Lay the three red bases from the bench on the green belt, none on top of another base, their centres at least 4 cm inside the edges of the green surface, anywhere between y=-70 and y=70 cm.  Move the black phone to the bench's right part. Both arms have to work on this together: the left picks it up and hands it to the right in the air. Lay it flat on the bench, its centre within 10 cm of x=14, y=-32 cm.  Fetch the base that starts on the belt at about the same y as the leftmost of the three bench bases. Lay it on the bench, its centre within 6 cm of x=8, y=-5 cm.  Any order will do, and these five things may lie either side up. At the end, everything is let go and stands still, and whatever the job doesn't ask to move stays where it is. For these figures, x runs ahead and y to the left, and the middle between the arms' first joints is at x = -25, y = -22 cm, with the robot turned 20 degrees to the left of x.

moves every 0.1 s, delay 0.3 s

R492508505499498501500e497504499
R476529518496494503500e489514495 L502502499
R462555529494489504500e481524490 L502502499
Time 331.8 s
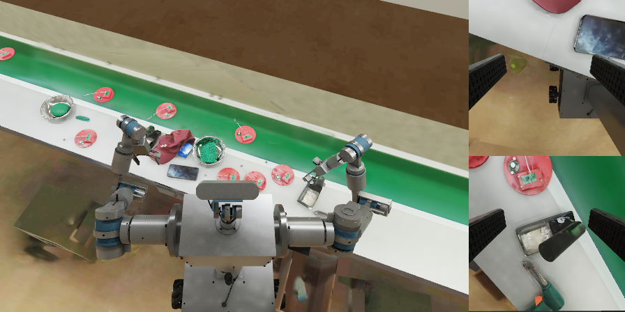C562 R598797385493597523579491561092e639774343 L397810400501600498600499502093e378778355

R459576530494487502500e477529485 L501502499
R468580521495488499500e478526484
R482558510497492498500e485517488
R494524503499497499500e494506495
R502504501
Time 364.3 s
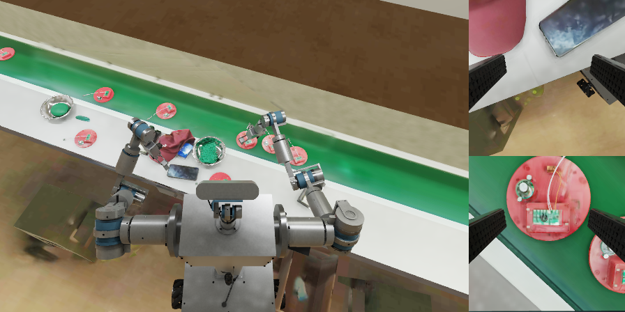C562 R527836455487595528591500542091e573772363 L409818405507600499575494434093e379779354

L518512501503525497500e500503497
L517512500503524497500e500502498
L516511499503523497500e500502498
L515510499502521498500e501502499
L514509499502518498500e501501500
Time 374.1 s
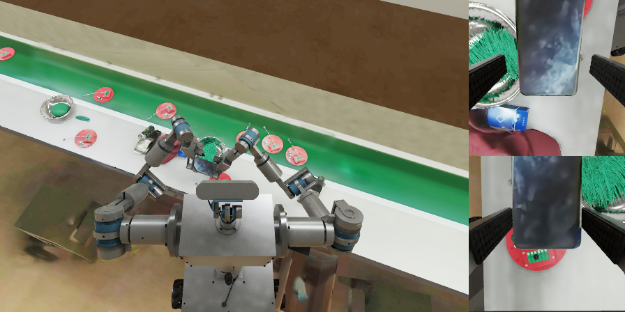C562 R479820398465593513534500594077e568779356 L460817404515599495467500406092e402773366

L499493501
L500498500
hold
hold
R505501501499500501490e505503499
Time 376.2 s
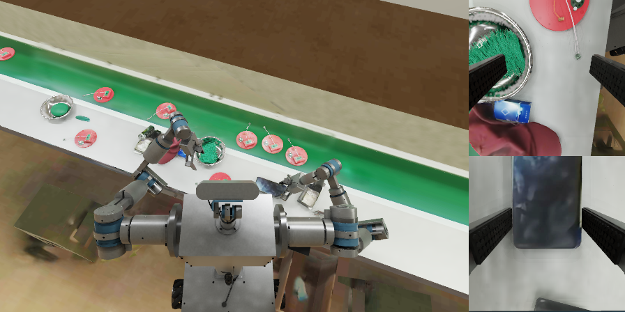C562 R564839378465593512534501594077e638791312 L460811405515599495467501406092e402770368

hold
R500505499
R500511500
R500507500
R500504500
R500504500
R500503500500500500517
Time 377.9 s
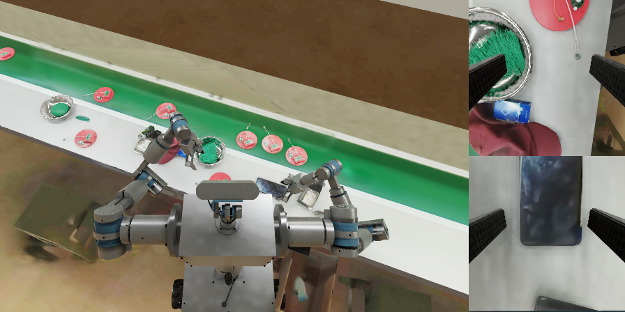C562 R565839377465593512534501594091e638790311 L460811405515599495467501406092e402770368

R500487501
R500492501
R500497500
hold
hold
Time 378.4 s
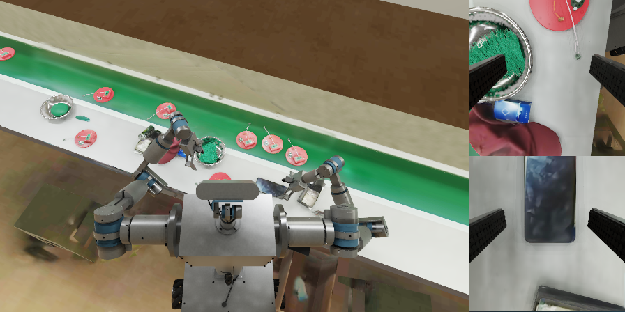C562 R565833377465593512534501594091e638790316 L460811405515599495467501406092e402770368

hold
hold
hold
hold
hold
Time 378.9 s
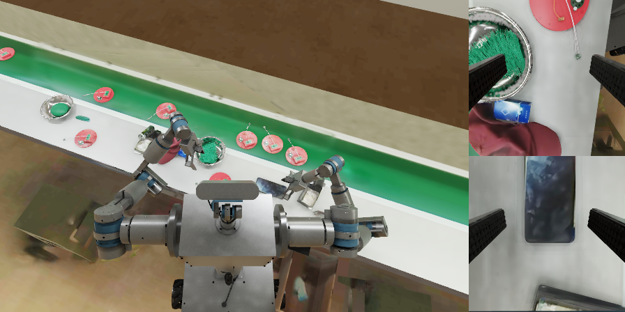C562 R565832377465593512534501594091e638790316 L460811405515599495467501406092e402770368

hold
hold
hold
hold
hold
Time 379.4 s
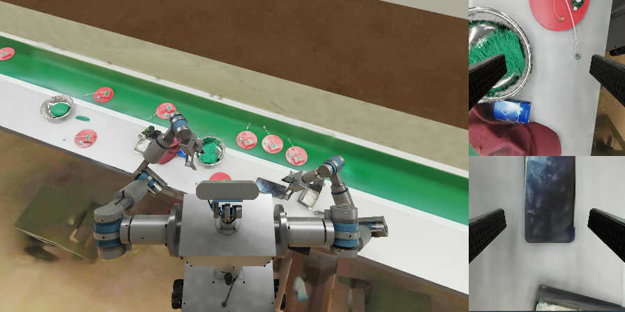C562 R565832377465593512534501594091e638790316 L460811405515599495467501406092e402770368

hold
hold
hold
hold
hold
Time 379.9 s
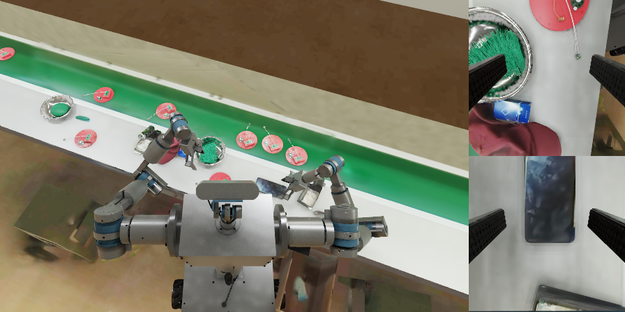C562 R565832377465593512534501594091e638790316 L460811405515599495467501406092e402770368

done
